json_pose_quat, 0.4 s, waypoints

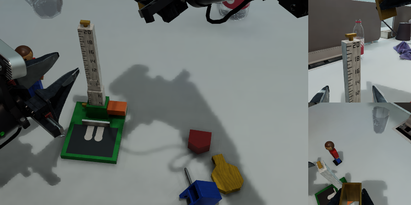R 456 16 264, 44 72 -54, 82 -57 -8, 19. L 392 139 174, 78 -62 9, -62 -78 0, 44. Camera -31 -29 623, 63 5 -77, 7 -100 0
{"right": {"position": [0.456, 0.016, 0.264], "rotation": [0.252, -0.785, -0.392, -0.408], "gripper": 0.019}, "left": {"position": [0.392, 0.139, 0.174], "rotation": [0.242, 0.638, -0.224, 0.696], "gripper": 0.044}}

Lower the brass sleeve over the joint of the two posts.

{"right": {"position": [0.447, 0.101, 0.270], "rotation": [0.423, -0.643, -0.527, -0.362], "gripper": 0.000}, "left": {"position": [0.394, 0.141, 0.175], "rotation": [0.237, 0.637, -0.218, 0.700], "gripper": 0.045}}
